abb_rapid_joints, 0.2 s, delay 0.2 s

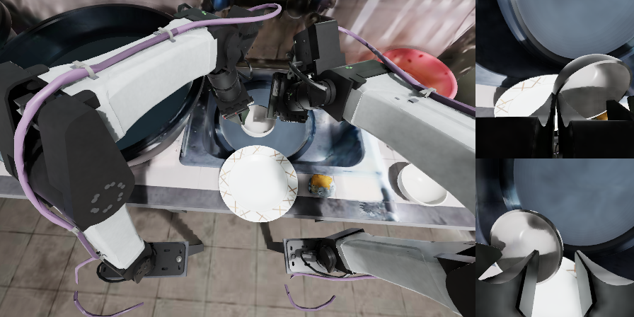R joints 16 85 63 -32 -2 21, 344 -112 328, 56 19 -81, -1 -97 -24, 41. L joints -31 113 98 -61 3 -52, 337 -17 317, 19 -17 -97, 32 -92 23, 2. Camera 42 4 752, 39 -2 -92, -2 -100 2
T_ROB_R: MoveAbsJ [16.1,85.1,62.8,-31.5,-1.7,21.2], vmax, fine, tool0;
T_ROB_R: g_MoveTo 41.5;
T_ROB_L: MoveAbsJ [-31.3,113.1,98.5,-60.6,2.7,-51.7], vmax, fine, tool0;
T_ROB_L: g_MoveTo 1.8;

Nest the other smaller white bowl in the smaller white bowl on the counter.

T_ROB_R: MoveAbsJ [15.5,86.3,62.3,-31.0,-3.2,20.9], vmax, fine, tool0;
T_ROB_R: g_MoveTo 41.7;
T_ROB_L: MoveAbsJ [-31.3,112.4,98.3,-60.4,2.7,-51.7], vmax, fine, tool0;
T_ROB_L: g_MoveTo 0.0;
